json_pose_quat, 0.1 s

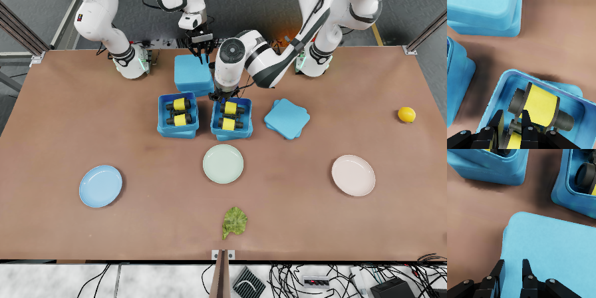R 88 -87 188, 26 5 -96, 31 -95 4, 24. L 322 7 197, -24 -8 -97, -28 96 -1, 24. Camera 823 19 936, -33 -1 -94, 0 100 -1
{"right": {"position": [0.088, -0.087, 0.188], "rotation": [0.002, -0.979, -0.156, -0.135], "gripper": 0.024}, "left": {"position": [0.322, 0.007, 0.197], "rotation": [0.126, 0.141, -0.982, 0.022], "gripper": 0.024}}

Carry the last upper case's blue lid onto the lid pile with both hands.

{"right": {"position": [0.053, -0.111, 0.203], "rotation": [0.012, -0.986, -0.116, -0.120]}, "left": {"position": [0.300, -0.040, 0.194], "rotation": [0.126, 0.115, -0.985, 0.014]}}
